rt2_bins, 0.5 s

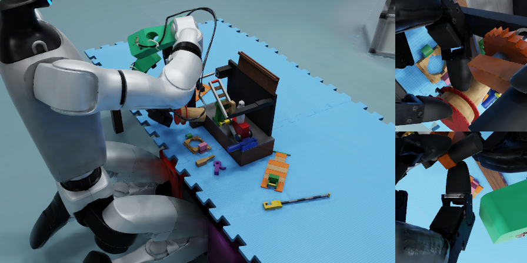R 298 65 174, -1 -20 -98, 7 98 -20, 12, tips 8 77 123, 4 99 117, -42 46 51. L 279 18 104, -1 -99 17, -95 6 30, 17, tips -4 -77 127, -5 -101 122, -46 -48 60. Camera -94 -681 655, 41 67 -62, 85 -53 0

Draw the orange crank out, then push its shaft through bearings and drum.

0 128 128 128 127 128 127 255 128 128 128 128 127 128 128 128 128 120 158 124 130 125 127 255 128 128 128 128 128 128 128 128 128
